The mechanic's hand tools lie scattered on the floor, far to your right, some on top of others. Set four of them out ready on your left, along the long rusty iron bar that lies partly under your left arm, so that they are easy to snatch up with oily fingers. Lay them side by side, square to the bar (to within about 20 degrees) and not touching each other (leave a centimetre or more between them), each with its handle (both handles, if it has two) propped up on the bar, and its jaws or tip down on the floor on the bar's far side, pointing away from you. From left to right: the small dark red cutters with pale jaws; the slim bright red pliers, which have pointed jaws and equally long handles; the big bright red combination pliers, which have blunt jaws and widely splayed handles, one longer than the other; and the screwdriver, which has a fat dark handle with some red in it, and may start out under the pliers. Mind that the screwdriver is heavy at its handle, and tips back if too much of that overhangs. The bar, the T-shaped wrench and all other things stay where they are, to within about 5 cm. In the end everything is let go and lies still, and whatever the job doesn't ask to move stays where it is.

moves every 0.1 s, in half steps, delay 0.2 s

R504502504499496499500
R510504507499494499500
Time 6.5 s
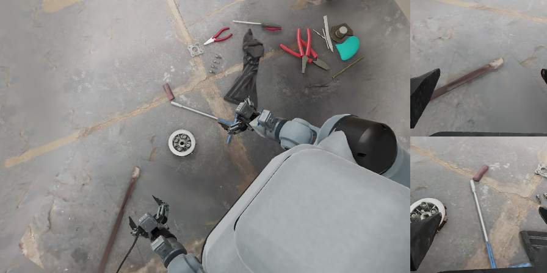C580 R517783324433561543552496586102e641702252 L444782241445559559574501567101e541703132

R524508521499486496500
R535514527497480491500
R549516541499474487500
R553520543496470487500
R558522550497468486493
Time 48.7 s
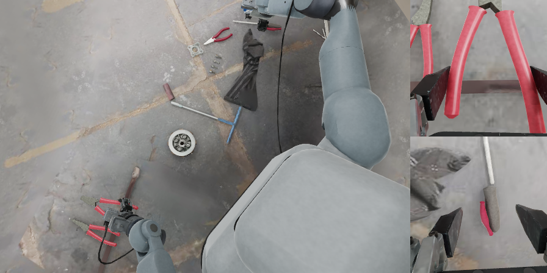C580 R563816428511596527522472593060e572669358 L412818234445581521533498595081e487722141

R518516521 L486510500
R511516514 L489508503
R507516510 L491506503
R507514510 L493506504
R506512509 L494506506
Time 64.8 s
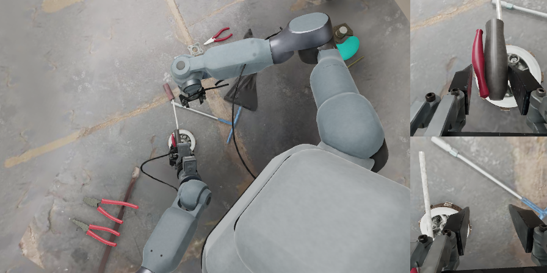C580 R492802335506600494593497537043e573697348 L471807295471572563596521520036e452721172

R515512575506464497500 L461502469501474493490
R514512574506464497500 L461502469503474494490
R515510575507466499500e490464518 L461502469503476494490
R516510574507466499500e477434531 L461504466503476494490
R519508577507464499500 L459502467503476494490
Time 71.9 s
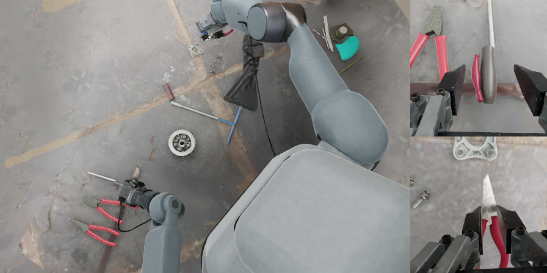C580 R508822415487598516453480586018e547680351 L421813255436574522531499595052e468723155

R501492499 L500504492
R503488500 L501504493
R501486501 L501504493
R501492501 L500504492
L501504493
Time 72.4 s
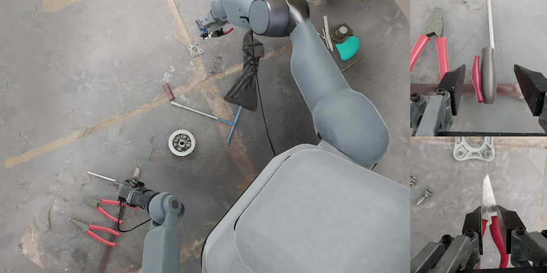C580 R507819416487598516453480586018e548677353 L421813255436574522531499595052e468723154

L501504493
L501504493
L501504493
L501504493
L500504494
L499502496
hold
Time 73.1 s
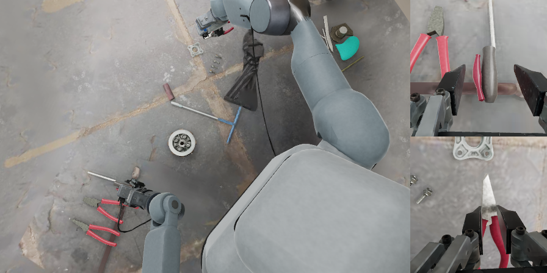C580 R508819415488598516453480586018e548675353 L421813254437574521531499595052e468723154

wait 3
R499498490500506500490 L504500501497502500500
R497498483499510499490 L511498506497506500500
R490496459497520500490 L524492516500514500500
R485494445497530500490 L534488526499520501500
R481494426493534499490 L539488526497522500505
R481494423493536499490 L544488530497524500505
R481492426494536500490 L539486529497524503506
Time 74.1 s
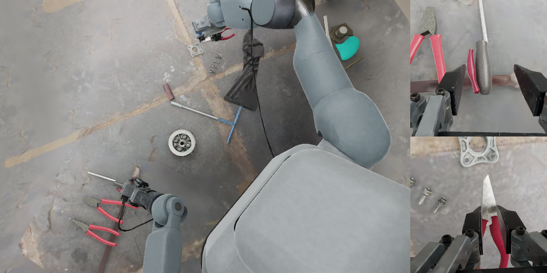C580 R507817407493598517472481594018e549670355 L427812258440575526542502591053e467722153

R481492426494536500490 L544486530499524501500
R481494426494536500490 L542486529497524500500
R481494426494536500490 L539484529499524501500
R484492426494536500490 L541484530499524501500e499498499
R481492426494534500490 L542488529497524503500e500500500
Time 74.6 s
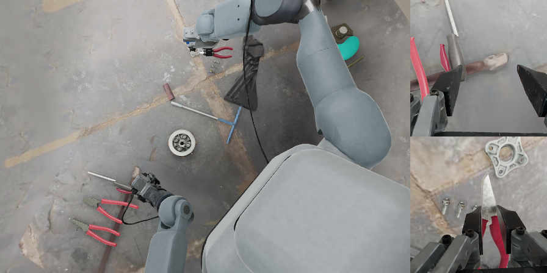C580 R504815390500599516506484599018e551667356 L437809264446575537560505580059e465720152

R482494425494534500490 L544488527499522501506
R485496425493536499490e486494497 L545488529497524500506
R486496426492536500490e479488496 L541484530499524501507
R482492433496534501490 L539484529500524503500
R484492435496536501490 L544486527497524503500
